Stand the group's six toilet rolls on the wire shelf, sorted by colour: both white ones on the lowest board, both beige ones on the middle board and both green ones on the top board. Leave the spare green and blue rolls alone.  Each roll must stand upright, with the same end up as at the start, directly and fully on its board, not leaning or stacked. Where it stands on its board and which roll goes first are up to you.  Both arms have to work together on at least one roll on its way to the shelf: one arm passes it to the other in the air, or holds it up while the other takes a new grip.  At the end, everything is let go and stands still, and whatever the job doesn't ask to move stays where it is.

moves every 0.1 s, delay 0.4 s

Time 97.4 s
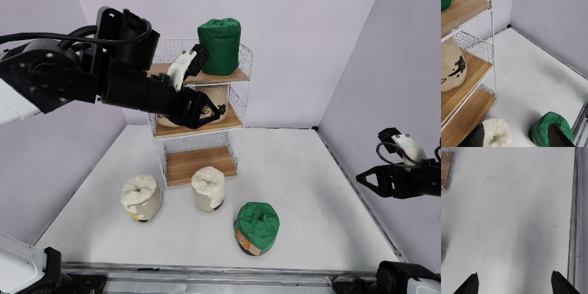C541 R597586321487573567598500519066 L496552336571552549563485424060

L505535485500504509500
L506534487500504508500
L508538488500504509500
L510546485499505511500
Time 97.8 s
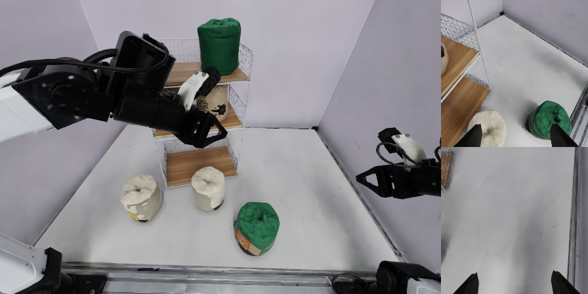C541 R597586321487573567598500519066 L500560331570557543560487421064

L508540487500504510500
L508542487500504510500
L507542487500504510500
L510547485500505510500
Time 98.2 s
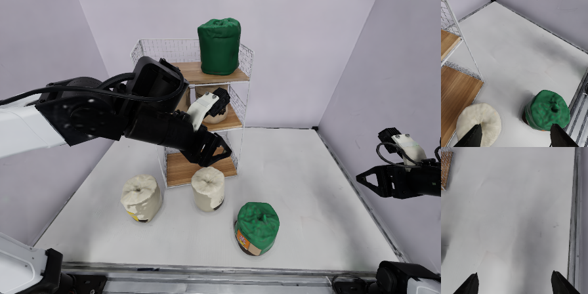C541 R597586321487573567598500519066 L503569326569562538556489418064

L507541488500504510500
L507543489501504510500
L507542489501504509500
L508545487502505509500
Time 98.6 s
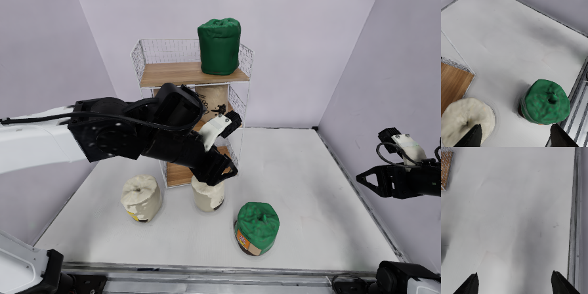C541 R597586321487573567598500519066 L507579321566567533552491415064

L506541488501504509500
L506537492502503508500
L504531496502502507500
L503529497503502506500
